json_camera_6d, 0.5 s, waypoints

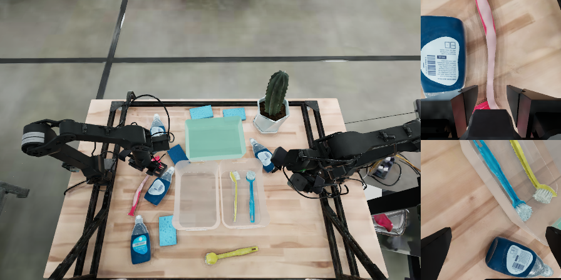R 253 130 773, -34 47 82, -80 -60 1, 79. L -258 130 913, -7 61 79, -90 -38 21, 36. Camera 928, -1 -42 -91
{"right": {"position": [0.253, 0.130, 0.773], "rotation": [-0.492, 0.654, -0.574, -0.803, -0.596, 0.008], "gripper": 0.079}, "left": {"position": [-0.258, 0.130, 0.913], "rotation": [-0.432, 0.694, -0.576, -0.899, -0.384, 0.211], "gripper": 0.036}}

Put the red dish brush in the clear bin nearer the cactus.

{"right": {"position": [0.252, 0.129, 0.775], "rotation": [-0.492, 0.654, -0.575, -0.802, -0.597, 0.007], "gripper": 0.079}, "left": {"position": [-0.260, 0.143, 0.938], "rotation": [-0.415, 0.698, -0.583, -0.906, -0.374, 0.197], "gripper": 0.036}}
